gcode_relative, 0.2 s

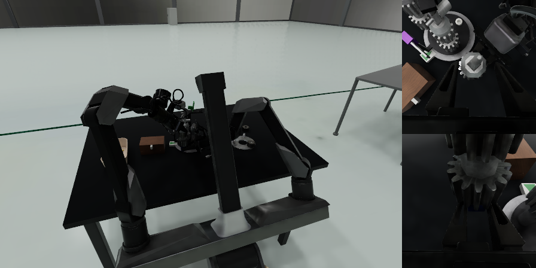R 322 80 76, 26 92 -31, 96 -26 2, 22. L 313 88 187, 35 -60 -72, -87 -50 0, 48. Camera -512 246 680, 81 -25 -53, -29 -96 0

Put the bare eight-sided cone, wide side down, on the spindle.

T1 G91 G1 X0.0 Y0.0 Z0.0 A0.0 B0.0 C0.0 S0.0
T2 G91 G1 X-5.8 Y10.6 Z14.8 A0.1 B0.0 C0.0 S48.3
